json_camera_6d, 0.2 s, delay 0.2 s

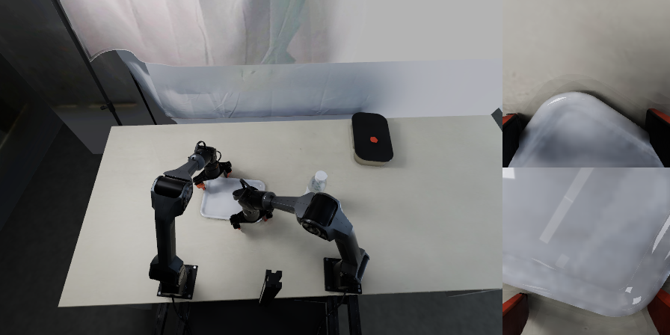R 2 212 1045, 2 53 85, 95 -27 15, 100. L -156 56 1135, 0 52 85, 85 -44 27, 100. Camera 1020, 0 -51 -86
{"right": {"position": [0.002, 0.212, 1.045], "rotation": [-0.307, -0.804, 0.509, 0.952, -0.270, 0.147], "gripper": 0.100}, "left": {"position": [-0.156, 0.056, 1.135], "rotation": [-0.520, -0.728, 0.447, 0.854, -0.442, 0.274], "gripper": 0.100}}

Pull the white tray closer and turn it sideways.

{"right": {"position": [0.007, 0.209, 1.031], "rotation": [-0.306, -0.805, 0.509, 0.952, -0.269, 0.146], "gripper": 0.100}, "left": {"position": [-0.159, 0.047, 1.130], "rotation": [-0.517, -0.731, 0.446, 0.856, -0.437, 0.276], "gripper": 0.100}}
